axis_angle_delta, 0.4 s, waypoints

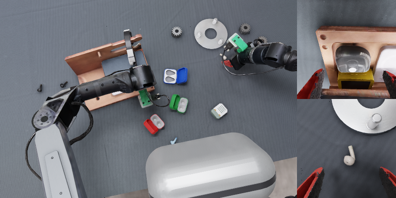R 506 -316 43, 43 25 -87, 50 -86 0, 65. L 472 56 70, 26 3 -96, -11 99 0, 68. Camera 165 84 1024, 24 -5 -97, -21 -98 0

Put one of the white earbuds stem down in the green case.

right position: 0.8 0.8 -3.1; rotation: 0.69 -0.06 0.72 0.6; gripper: 3.5
left position: 0.0 0.0 0.0; gripper: 6.8
